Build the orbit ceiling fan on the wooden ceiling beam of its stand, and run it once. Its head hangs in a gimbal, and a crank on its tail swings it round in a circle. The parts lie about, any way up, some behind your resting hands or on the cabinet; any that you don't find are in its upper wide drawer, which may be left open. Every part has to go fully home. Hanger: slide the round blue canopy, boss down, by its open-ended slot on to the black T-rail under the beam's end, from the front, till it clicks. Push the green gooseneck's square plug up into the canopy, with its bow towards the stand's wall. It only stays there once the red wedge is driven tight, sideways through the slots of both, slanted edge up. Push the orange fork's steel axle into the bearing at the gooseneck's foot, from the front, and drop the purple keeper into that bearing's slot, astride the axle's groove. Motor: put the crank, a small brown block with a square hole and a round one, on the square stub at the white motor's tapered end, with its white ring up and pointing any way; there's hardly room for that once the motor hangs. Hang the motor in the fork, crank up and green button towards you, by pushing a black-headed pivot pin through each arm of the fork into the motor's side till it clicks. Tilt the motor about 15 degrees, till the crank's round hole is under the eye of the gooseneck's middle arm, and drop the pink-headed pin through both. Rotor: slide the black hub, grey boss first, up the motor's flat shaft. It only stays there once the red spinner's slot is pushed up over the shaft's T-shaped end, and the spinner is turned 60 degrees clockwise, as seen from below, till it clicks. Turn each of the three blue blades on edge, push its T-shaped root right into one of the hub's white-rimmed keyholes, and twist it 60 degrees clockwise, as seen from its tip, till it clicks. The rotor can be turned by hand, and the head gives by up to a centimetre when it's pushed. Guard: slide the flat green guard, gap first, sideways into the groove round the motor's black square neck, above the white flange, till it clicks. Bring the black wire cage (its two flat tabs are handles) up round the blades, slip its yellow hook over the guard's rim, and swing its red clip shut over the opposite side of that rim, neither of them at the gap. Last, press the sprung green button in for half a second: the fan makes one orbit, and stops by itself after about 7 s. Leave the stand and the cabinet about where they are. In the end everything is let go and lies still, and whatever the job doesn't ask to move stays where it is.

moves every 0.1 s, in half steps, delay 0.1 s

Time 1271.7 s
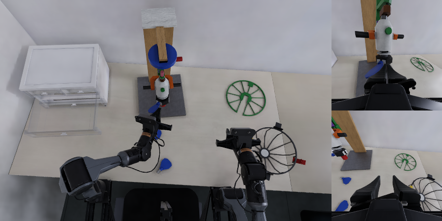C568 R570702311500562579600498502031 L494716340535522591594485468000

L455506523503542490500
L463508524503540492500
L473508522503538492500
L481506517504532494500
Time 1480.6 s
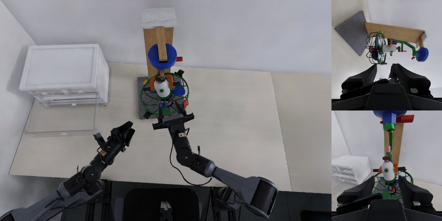C568 R503690333472516595596501528069 L467698314556515581495402522050

R508496471 L508520494492504502500
R506496476500498500500 L508520494492504502500
R505498478500498500500 L508520496492504502500
R507498480 L508520496492504500500
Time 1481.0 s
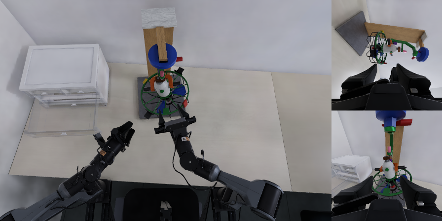C568 R505689329470516594595501530070 L467699314556516581496403522050

R507498482500498498500 L508520496492504500500
R507498482 L508520494492504500500
R503498486 L508520494492504502500
R501500490 L508520496492504502500
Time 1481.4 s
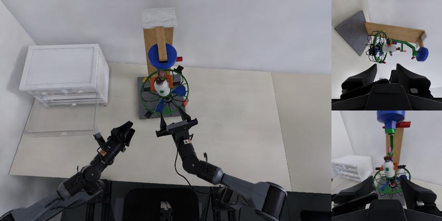C568 R506688327469515594595501532070 L467698314556516581496403522050

R502502496 L508520496492504502500
R502502496 L508520496492504500500
L508520494492504500500
L508520494492504500500
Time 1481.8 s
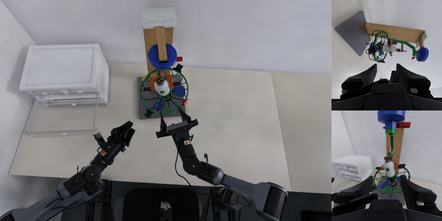C568 R506688326468516594595501532070 L467698314556516581496403522050

L508520496492504502500
L508522496492504502500
L508522496492504502500
L508520494492504502500
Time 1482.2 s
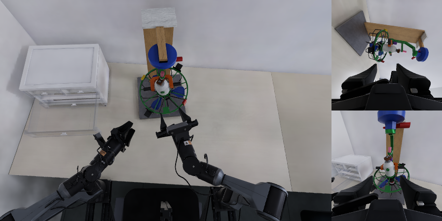C568 R506688326469516594595500531070 L467698314556516581495403522050

L508520494492504502500
L508520496492504502500
L508520496492504500500
L508518496492504500500
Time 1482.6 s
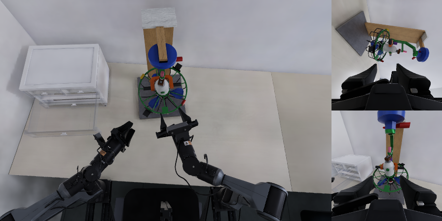C568 R506688326469516594595500531070 L467699314556516581496403522050

L508518494492504500500
L508520494492504502500
L508520496492504502500
L508520496492504502500
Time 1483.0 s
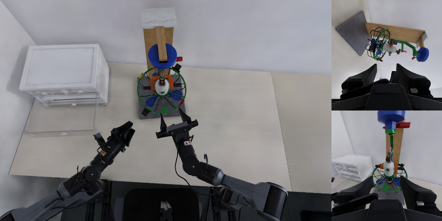C568 R506688326469516594595500531070 L467699314556516581496403522050

L508518496492504500500
L508518496492504500500
L510518493492506500500
L510518493492506500500
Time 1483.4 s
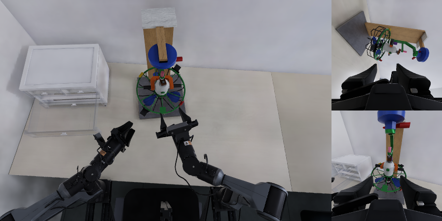C568 R506688326469516594595500531070 L467699314556516581496403522050

L510520493492506502500
L512522493492506502500
L512522493492506502500
L510522493492506500500
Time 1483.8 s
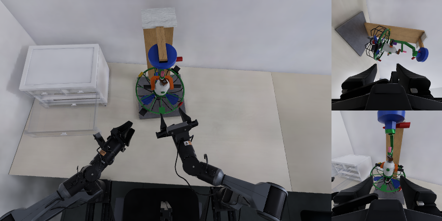C568 R506688326469516594595500531070 L467698314556516581496402522050

L510522493490504501500
L510522493490504501500
L508524494492504504500
L508520494492504502500
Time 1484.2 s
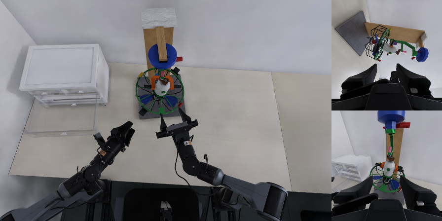C568 R506688326469516594595500531070 L467698314556516581495403522050

L508520494492504502500
L508520496492504502500
L508520496492504502500
L508518496492504500500
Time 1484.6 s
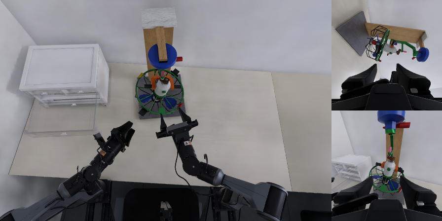C568 R506688326469516594595500531070 L467699314556516581496403522050

L510518493492506500500
L510518493492506500500
L510520493492506500500
L510522493492506502500
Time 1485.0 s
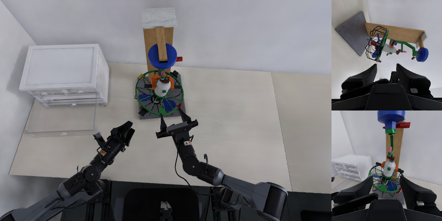C568 R506688326469516594595500531070 L467698314556515581496402522050

L512522493490506503500
L512524493490506503500
L511524491490506503500
L511522491490506503500
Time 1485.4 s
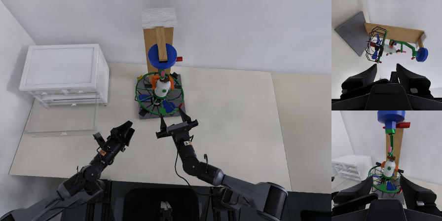C568 R506688326469516594595500531070 L467698314556515582496402521050

L510522493492506502500
L512520493492506502500
L511520491490506501500
L511522491490506501500
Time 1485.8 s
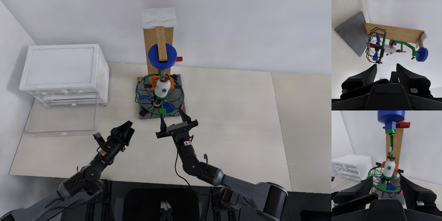C568 R506688326469516594595500531070 L467698314556515582496402521050

L510520493492506500500
L512520493492506502500
L511522491490506503500
L511522491490506503500
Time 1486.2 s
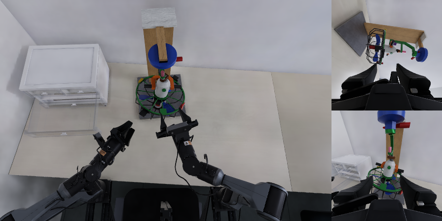C568 R506688326469516594595500531070 L467698314556516582496402521050

L510522493492506500500
L512520493492506500500
L511520491492506500500
L511524491490506503500
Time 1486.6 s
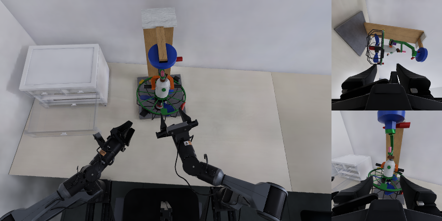C568 R506688326469516594595500531070 L467698314556515582495402521050

L510524493490506503500
L510524493490506503500
L509522491490506503500
L511522491490506503500
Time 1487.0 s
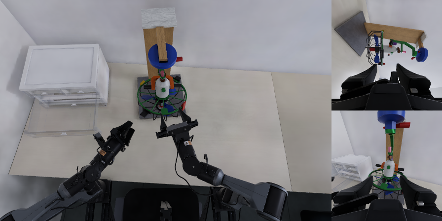C568 R506688326469516594595500531070 L467698314556515581496402521050

L512522493492506502500
L512522493492506500500
L510520493492506500500
L510522493490504501500
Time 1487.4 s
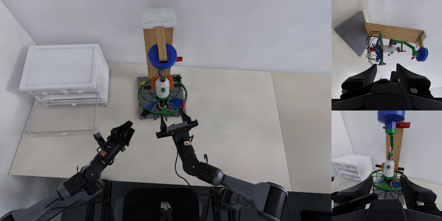C568 R506688326469516594595500531070 L467698314556515581496402521050

L510524493490504503500
L508524494490504505500
L508520494492504502500
L508518494492504502500
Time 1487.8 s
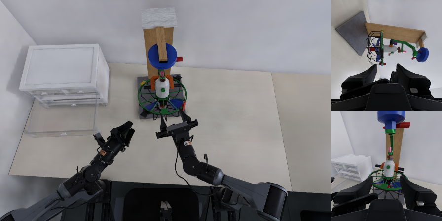C568 R506688326469516594595500531070 L467699314556516581496403522050

L510518493492504500500
L510518495494504500500
L508516496494504500500
L508518496492504500500
